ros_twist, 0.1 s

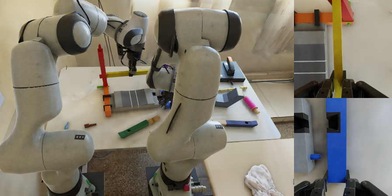R 414 -272 19, 0 0 -100, 6 -100 0, 31. L 582 -74 129, 1 12 -99, 100 6 2, 15. Camera -317 -1 922, 66 -13 -74, -12 -99 7

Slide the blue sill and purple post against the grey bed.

right_twist: {linear: {x: 0.001, y: 0.023, z: -0.003}, angular: {x: 0.00, y: 0.00, z: 0.09}}
right_gripper: {position: 0.000}
left_twist: {linear: {x: 0.000, y: 0.000, z: 0.000}, angular: {x: 0.00, y: 0.00, z: 0.00}}
left_gripper: {position: 0.000}
